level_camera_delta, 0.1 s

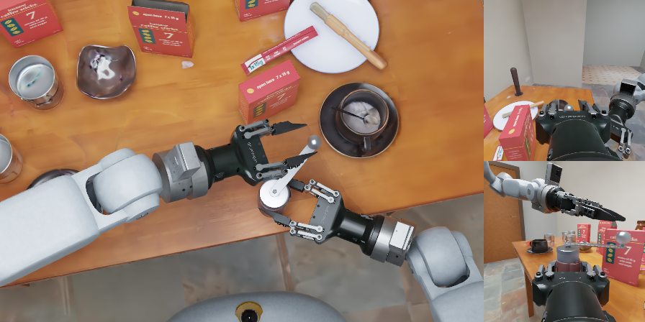R 47 1188 201, -92 12 38, 38 0 92, 52. L 101 1088 272, 90 31 31, 33 0 -94, 46. Camera 1273, 0 98 21, 100 0 0

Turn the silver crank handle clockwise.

R500493500500500500459 L473488490500500500505
